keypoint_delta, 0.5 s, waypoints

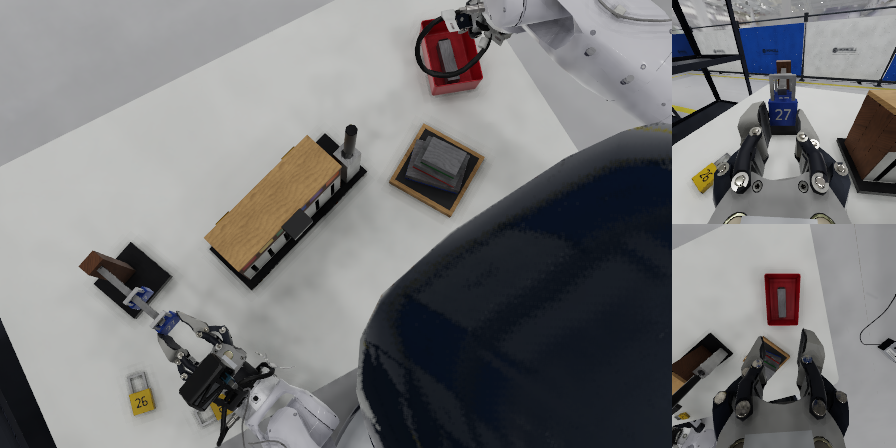R 205 816 454, -6 94 34, 99 1 16, 42. L -238 904 23, -77 -14 62, 63 1 78, 32. Camera 1023, 0 98 19, 100 0 0

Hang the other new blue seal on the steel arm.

R500500500505501501496500499 L474500519480500475521500526
